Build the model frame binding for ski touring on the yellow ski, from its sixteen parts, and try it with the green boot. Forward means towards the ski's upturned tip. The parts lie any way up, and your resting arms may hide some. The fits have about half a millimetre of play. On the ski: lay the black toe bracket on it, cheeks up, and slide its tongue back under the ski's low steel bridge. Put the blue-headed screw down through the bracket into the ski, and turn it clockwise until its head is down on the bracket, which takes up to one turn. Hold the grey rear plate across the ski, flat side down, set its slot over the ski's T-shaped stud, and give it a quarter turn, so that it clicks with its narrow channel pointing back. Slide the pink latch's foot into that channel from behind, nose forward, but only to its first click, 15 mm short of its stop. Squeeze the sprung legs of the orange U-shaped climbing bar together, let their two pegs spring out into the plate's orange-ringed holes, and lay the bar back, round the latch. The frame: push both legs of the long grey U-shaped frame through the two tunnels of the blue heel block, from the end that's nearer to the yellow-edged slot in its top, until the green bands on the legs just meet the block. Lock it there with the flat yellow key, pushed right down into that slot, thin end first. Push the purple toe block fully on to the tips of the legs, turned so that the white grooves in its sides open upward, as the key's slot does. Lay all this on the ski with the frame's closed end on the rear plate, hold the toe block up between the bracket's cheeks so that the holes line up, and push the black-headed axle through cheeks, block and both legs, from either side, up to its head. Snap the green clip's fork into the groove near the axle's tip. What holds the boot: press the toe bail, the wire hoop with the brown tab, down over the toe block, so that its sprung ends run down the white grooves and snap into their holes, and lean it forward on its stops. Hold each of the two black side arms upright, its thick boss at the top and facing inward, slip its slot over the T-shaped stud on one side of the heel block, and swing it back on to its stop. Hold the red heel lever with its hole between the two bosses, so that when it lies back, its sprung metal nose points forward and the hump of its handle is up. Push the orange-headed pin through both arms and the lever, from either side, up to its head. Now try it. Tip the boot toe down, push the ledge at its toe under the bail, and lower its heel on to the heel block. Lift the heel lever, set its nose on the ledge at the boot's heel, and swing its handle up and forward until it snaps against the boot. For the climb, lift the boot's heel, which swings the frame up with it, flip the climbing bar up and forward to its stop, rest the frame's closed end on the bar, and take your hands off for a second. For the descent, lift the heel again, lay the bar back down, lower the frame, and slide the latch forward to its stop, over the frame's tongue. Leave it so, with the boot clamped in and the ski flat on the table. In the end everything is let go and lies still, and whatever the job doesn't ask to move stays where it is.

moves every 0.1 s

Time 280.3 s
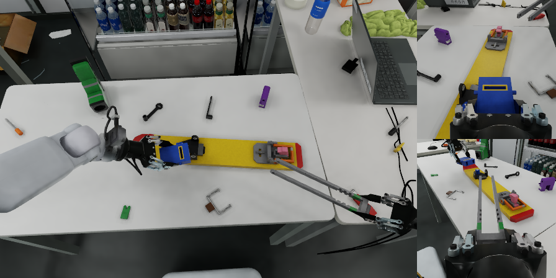C562 R603692303424550541548501588048e654604201 L479700343574566515516504401060e392600265

L529494500501509501490
L529493501501509500490
L531494500500511500490
L530494501501510500490
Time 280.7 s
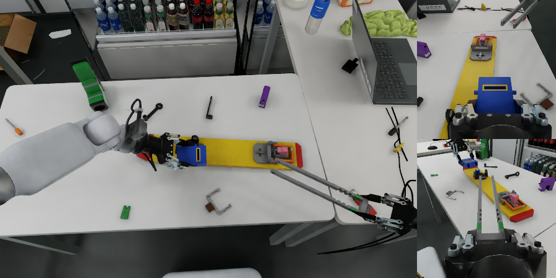C562 R603692303424550541548501588048e654604201 L492698342575566503501504400060e400600274

L529493502501509501490
L532494500500510501490
L530493501500509501490
L529494502500509501490
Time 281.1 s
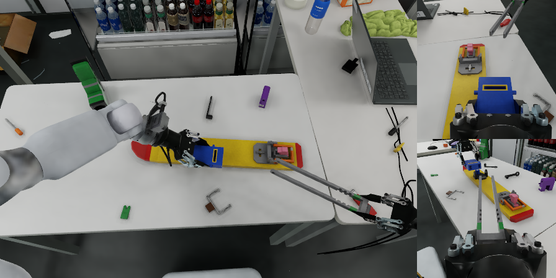C562 R603692303424550541548501588048e654604201 L504697340573568492487502401060e410600281

L532494502501510501490
L531494502501509500490
L530494501500509500490
L532494502500510501490
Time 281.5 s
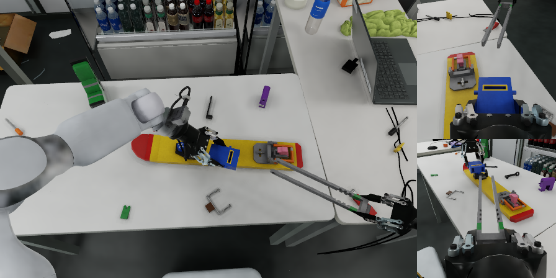C562 R603692303424550541548501588048e654604201 L517696339570569480472501404060e421602288

L531493502501508500490
L527493503501507500490
L523495502500507501490
L524494502501506500490
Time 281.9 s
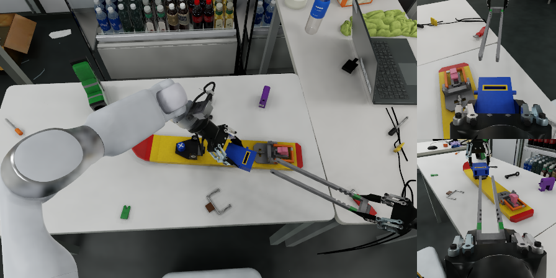C562 R603692303424550541548501588048e654604201 L528694338566569472461501408060e432604292

L518494503501505500490
L511496503500503500490e509510503
L510496504501502500490e506510502
L510496503500502500490
